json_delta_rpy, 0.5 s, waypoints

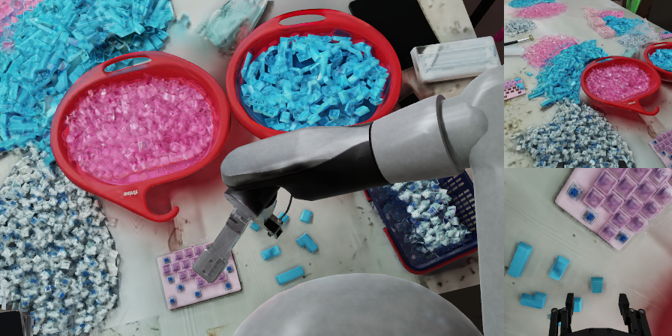R 328 -6 48, -1 0 -100, 76 65 -1, 57. L 248 435 269, 74 -30 -60, -36 -93 2, 69. Camera 130 48 1072, 28 -6 -96, -22 -98 0

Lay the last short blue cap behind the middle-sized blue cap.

{"right": {"position": {"x": 30.9, "y": -2.5, "z": 81.8}, "rotation": {"roll": 0.0, "pitch": -0.3, "yaw": -0.2}, "grip": 1.00}}
